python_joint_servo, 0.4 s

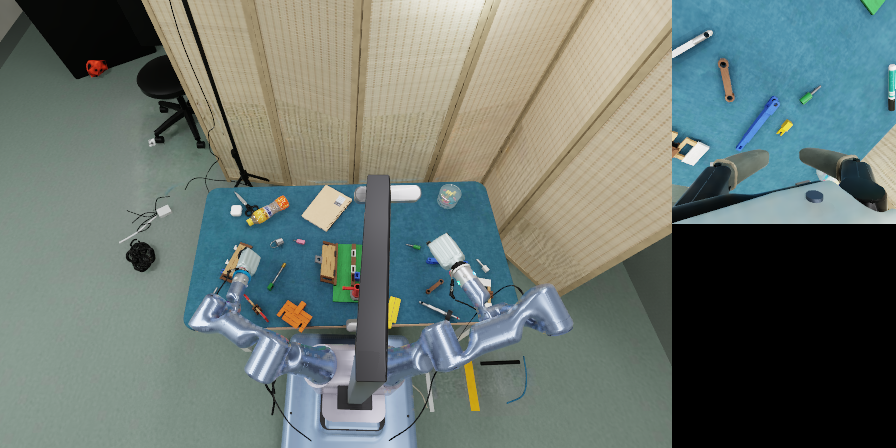R joints 21 -33 10 -124 97 -62 148, 367 -304 270, 33 -4 -94, 80 55 25, 25, tips -6 72 133, -4 121 140, -12 86 85, -30 86 81, -49 91 78. L joints -34 -83 4 -60 68 53 44, 435 443 14, 20 46 -87, 92 -40 0, 29, tips -8 69 134, -6 122 142, 5 86 85, 23 87 81, 41 93 78. Camera -154 43 1403, 49 1 -87, -1 -100 -1
right.servo_j([0.362, -0.573, 0.182, -2.166, 1.686, -1.082, 2.583])
right.gripper.move(0.025)
right.move_thumb(-0.006, 0.072, 0.133)
right.move_index(-0.004, 0.121, 0.140)
right.move_middle(-0.012, 0.086, 0.085)
right.move_ring(-0.030, 0.086, 0.081)
right.move_little(-0.049, 0.091, 0.078)
left.servo_j([-0.592, -1.457, 0.062, -1.052, 1.189, 0.921, 0.767])
left.gripper.move(0.029)
left.move_thumb(-0.008, 0.069, 0.134)
left.move_index(-0.006, 0.122, 0.142)
left.move_middle(0.005, 0.086, 0.085)
left.move_ring(0.023, 0.087, 0.081)
left.move_little(0.041, 0.093, 0.078)

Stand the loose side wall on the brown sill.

right.gripper.move(0.030)
right.move_thumb(-0.006, 0.073, 0.133)
right.move_index(-0.004, 0.120, 0.140)
left.servo_j([-0.607, -1.319, 0.048, -1.241, 1.148, 0.922, 0.834])
left.gripper.move(0.000)
